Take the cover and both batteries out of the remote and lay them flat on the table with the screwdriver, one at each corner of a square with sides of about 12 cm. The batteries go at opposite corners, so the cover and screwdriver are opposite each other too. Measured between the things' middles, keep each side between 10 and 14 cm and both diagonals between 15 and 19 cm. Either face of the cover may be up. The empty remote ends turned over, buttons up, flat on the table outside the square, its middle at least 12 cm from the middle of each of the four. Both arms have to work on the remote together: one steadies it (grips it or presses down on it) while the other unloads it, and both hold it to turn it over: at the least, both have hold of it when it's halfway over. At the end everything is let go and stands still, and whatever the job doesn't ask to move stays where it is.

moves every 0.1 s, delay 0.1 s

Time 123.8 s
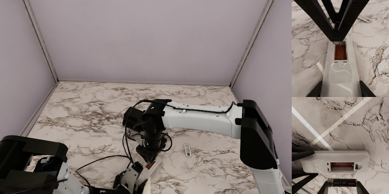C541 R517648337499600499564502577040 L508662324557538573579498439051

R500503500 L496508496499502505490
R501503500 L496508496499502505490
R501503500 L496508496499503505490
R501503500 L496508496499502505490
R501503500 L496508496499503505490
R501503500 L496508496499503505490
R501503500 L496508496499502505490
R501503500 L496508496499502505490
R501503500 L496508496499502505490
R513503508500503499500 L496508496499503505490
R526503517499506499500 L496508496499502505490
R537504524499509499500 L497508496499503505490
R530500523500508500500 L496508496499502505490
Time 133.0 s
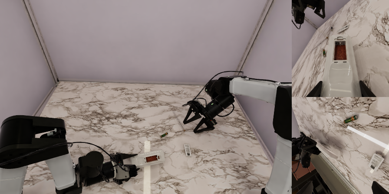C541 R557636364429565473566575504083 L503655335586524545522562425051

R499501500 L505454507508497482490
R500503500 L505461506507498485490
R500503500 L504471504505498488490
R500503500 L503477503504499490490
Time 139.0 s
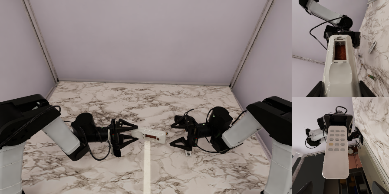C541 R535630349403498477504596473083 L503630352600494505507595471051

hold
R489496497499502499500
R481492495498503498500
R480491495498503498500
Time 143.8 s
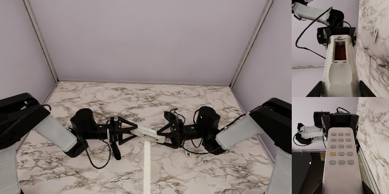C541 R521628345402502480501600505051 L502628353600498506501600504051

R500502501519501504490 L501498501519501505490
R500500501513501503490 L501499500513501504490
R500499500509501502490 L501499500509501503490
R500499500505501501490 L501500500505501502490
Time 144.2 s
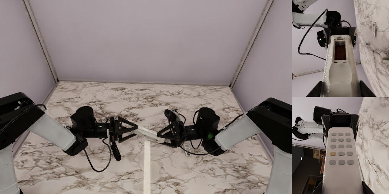C541 R521629346402502481498598520051 L502627354600501506498598520051

R500498500504501501490 L501500500503501502490
L501500500503501502490
L500500500502501502490
hold
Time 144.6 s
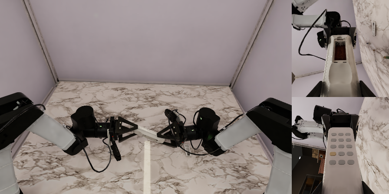C541 R521629346402501481497597523051 L502626354600501505498597522051

hold
L500502500
L500503500
L500503499
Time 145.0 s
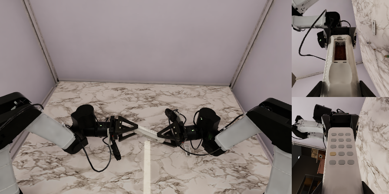C541 R521629346402501482497597525051 L502626354600502505497597524051

L500503499
L500502500
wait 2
L500501499499500500530
L500501499500500500530
L500501500499500500525
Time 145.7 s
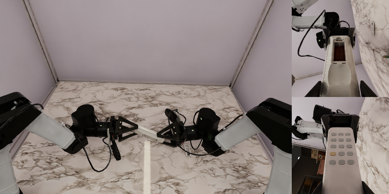C541 R520629346401502483498597524051 L502628354600504504495597523066

R503498497501497500490 L499492502502499496500
R504497496502496501490 L498490503503499496500
R504498496502496501490 L498490503503499496500
R503499497502496501490 L498491503503499496500
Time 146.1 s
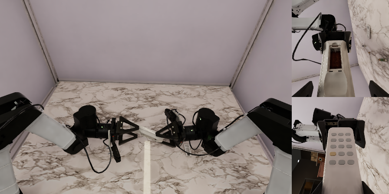C541 R520629347401502485499597522051 L503629353600506504494598521079

R502500497502497501490 L499492502503499496500
R502500498 L499494502502500497500
L484497500
L469499500
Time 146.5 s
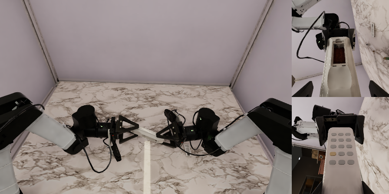C541 R520629345402502482498597522051 L503627353600502504497597524079

L465501498
L461493495498501499500
L461484491497502498500
L471485490497503498500
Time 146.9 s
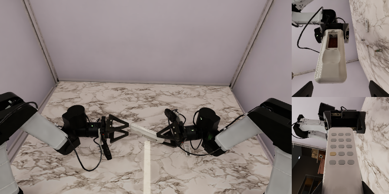C541 R520629345402501482497597524051 L494629356600503507495598521079

R500505499507499497490 L475482490490503497500
R500508496514497495490 L479482490483504496500
R500510494520496493490 L476481489476504496500
R500508493524495493490 L472476491473503495500
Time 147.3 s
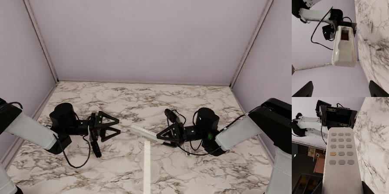C541 R521630345402505481498595532051 L485623354600500506500599512079

R499506493526495493490 L472474492472502495500
R498507494527494493490 L473475491470503495500
R498509495527495492490 L474477491469503495500
R497509494528495491490 L474479491468503495500
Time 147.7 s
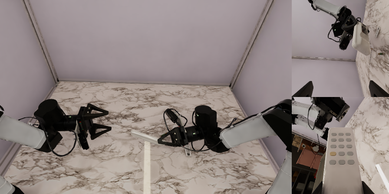C541 R522632344403514479501584554051 L476615354600495507506599489079

R497510493528495491490 L482487491475503497500
R497509492528494491490 L491493492483503498500
R497509493528494491490 L497498493490503500500
R497508494528495491490 L499502495493501500500
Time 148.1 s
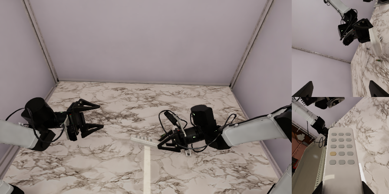C541 R522635342406526480503566575051 L471610353599492507510595469079

R497512492528495491490 L499503496495501501500
R498517490528495492490 L499502496497500501500
R499523488528495492490 L499502497
R501529486528495491490 L499502498
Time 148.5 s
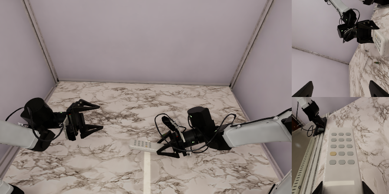C541 R521639341408537484502543590051 L470610352600492506510594466079

R502533485527495491490 L500503500
R501530488529495492490 L500504501
R500528493525496494490 L500503501
R499528496520498496490
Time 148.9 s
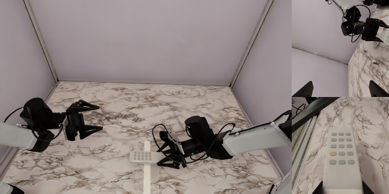C541 R522648336413548490499520598051 L470611352600493506509593464079

R499524498514499497490
R499525499508500498490
R498521499504500498490
R497518499
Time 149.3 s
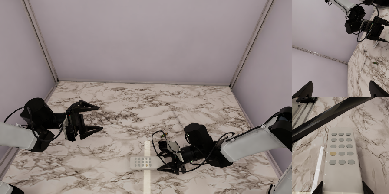C541 R523654336414551495498506600051 L470611352600493506509593464079

R498516498
R498513496
R499513495
R499514495
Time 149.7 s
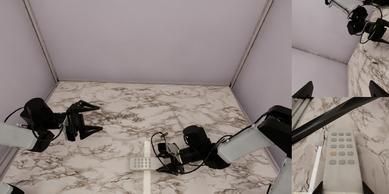C541 R523658337414551496498504600051 L470611352600493506509593465079

R499516495
R499514494
R499511494
R499508494
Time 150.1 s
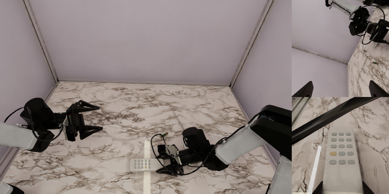C541 R523660337414551496498503600051 L470611352600493506509593465079

R499506495
R500508494
R500508494
R500507494
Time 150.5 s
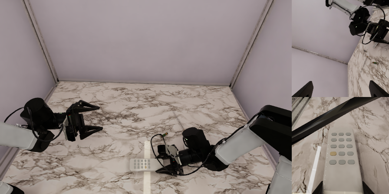C541 R522660336414551496498503600051 L470611352600493506509593465079

R501505496
R501503498
R502503499
R501503499
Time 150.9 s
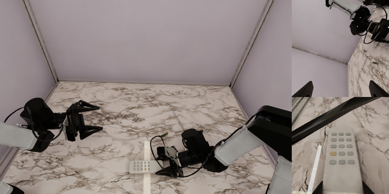C541 R522661335414551496497503600051 L470611352600493506509593465079

R501503499
R501503499
R501503499
R501503499
R502503499
R502503499
R502503499
R502502499499500499530
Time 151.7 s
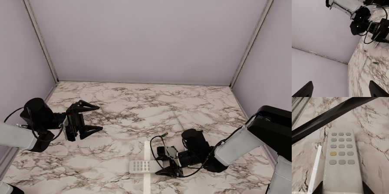C541 R522661335414551496497503600051 L470611352600493506509593465079

R502502499499500499530
R501502499499500499526
hold
hold
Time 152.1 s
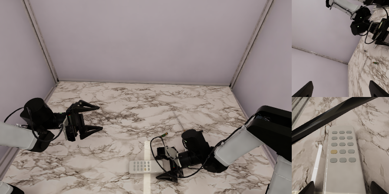C541 R522662335415552495497504600079 L470611352600493506509593465079

hold
R504488501
R508477501
R512462501500503500500
R513448502501505502500
R517437507500512503500
R522434509498518502500
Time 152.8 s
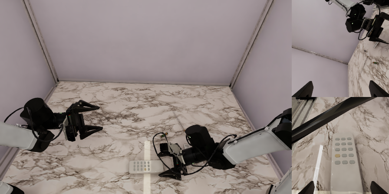C541 R525652334415552497499505600079 L470611352600493506509593465079

R530450515495523501500
R534465520494526500500
R540483527492528499500
R543495529491528498500
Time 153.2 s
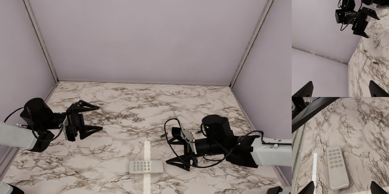C541 R532635337414549513519506598079 L470611352600493506509593465079

R533497522494521499500
R532493523496521501500
R533490524497521502500
R527490520499518502500
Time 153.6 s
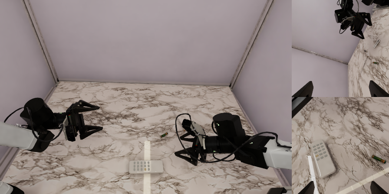C541 R543635344420553528541513590079 L470611352600493506509593465079

R531488524499520502500
R532488524499520502500
R527490520499517502500
R532488524500520502500
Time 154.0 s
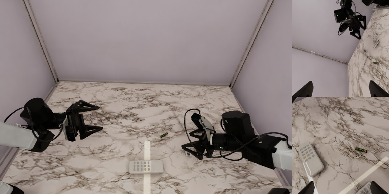C541 R552633349427555541557517580079 L470611352600493506509593465079

R533487524500520502500
R528487521501517502500
R532484525501520503500
R533482526501521503500
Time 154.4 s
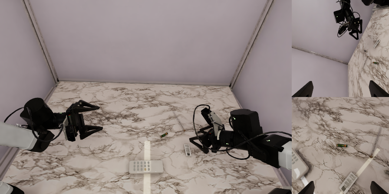C541 R562633355436557552571519568079 L470611352600493506509593465079

R526481523502517503500
R531477527502519503500
R532473530503520503500
R526470528505517503500
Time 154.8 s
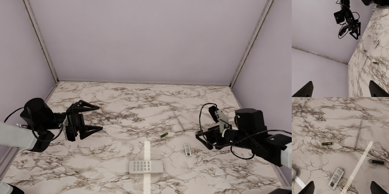C541 R570635358446560558582522553079 L470611352600493506509593465079

R530470530505519502500
R532473530504521502500
R527474527504517502500
R532474530503520502500
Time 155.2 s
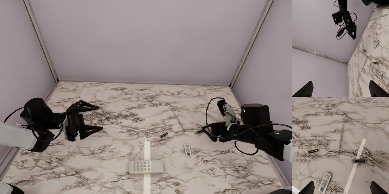C541 R579632364457561566590524537079 L470611352600493506509593465079

R534474531503521501500
R529474528504518501500
R531474528504519501500
R529475526504518501500
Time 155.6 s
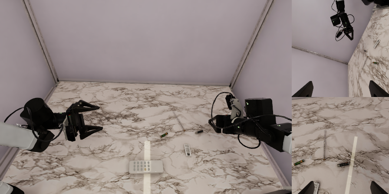C541 R587631369468564570595525521079 L470611352600493506509593465079

R530475527504518501500
R523475523505514501500
R521476520506512500500
R519476519506511500500
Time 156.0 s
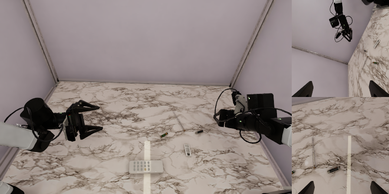C541 R594629374479566572597525505079 L470611352600493506509593465079

R519476519506511500500
R518476519506510500500
R516476518506509500500
R515476517506508500500
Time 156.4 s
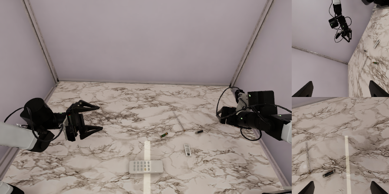C541 R598629376485567573597525497079 L470611352600493506509593465079

R515476517506508500500
R515477516506508500500
R513477515507507500500
R510478514507505500500
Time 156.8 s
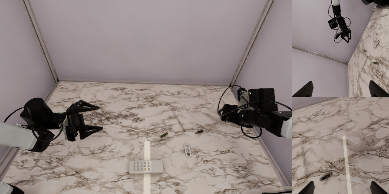C541 R600628378489568573596525491079 L470611352600493506509593465079

R508478513507504499500
R507478513507503499500
R506477512508503499500
R506477512508502500500
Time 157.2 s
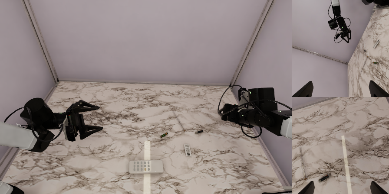C541 R601628378491568573596525489079 L470611352600493506509593465079

R505479511507502500500
R504484508506501500500
R501489506505500500500
R500494503503500500500
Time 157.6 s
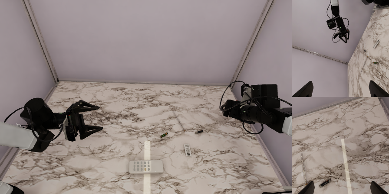C541 R602624380492565576596525488079 L470611352600493506509593465079

R500496502
R500498501
hold
hold
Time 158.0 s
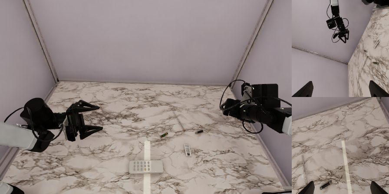C541 R602623381492563577596525489079 L470611352600493506509593465079

hold
hold
hold
hold
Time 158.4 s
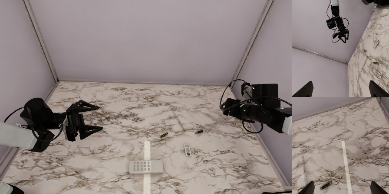C541 R602623381492563577596525489079 L470611352600493506509593465079

hold
hold
hold
hold
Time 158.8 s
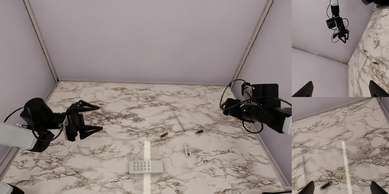C541 R602623381492563577596525489079 L470611352600493506509593465079

hold
hold
hold
hold
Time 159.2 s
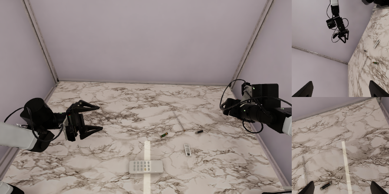C541 R602623381492563577596526489079 L470611352600493506509593465079

done
